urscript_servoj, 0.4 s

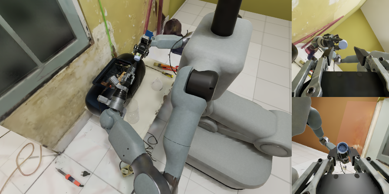R joints -40 57 -6 93 55 20 -77, 325 45 418, -31 89 33, 93 21 30, 30. L joints 74 -29 -16 -108 -93 27 65, 320 100 408, 12 -94 32, -61 19 77, 57. Camera 7 528 921, 26 -47 -84, -87 -48 0
servoj([-0.6906, 0.9906, -0.1017, 1.6275, 0.9574, 0.3446, -1.3492]) # right
rq_move(179) # right
servoj([1.2855, -0.5103, -0.2806, -1.8782, -1.6150, 0.4772, 1.1328]) # left
rq_move(113) # left

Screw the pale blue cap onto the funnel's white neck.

servoj([-0.6694, 0.9829, -0.1252, 1.6293, 0.9716, 0.3630, -1.3377]) # right
rq_move(217) # right
servoj([1.2632, -0.4909, -0.2390, -1.8809, -1.6317, 0.4589, 1.1372]) # left
rq_move(114) # left
